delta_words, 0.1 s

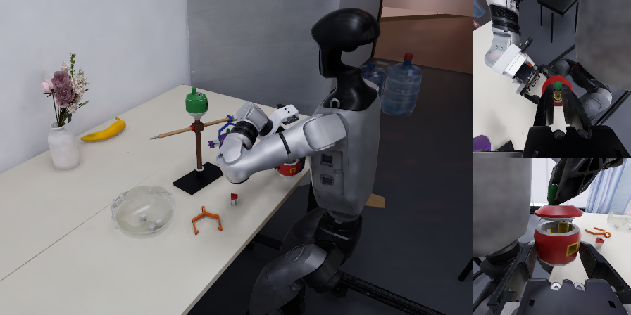R 146 640 980, -21 3 -98, -98 -1 20, 60. L 149 571 979, 65 71 26, 33 4 -94, 11. Camera 718, 0 52 85, 100 0 0

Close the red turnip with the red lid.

R right 0 tipaway 0 close 15 L right 1 down 3 near 2 tipaway 0 close 11
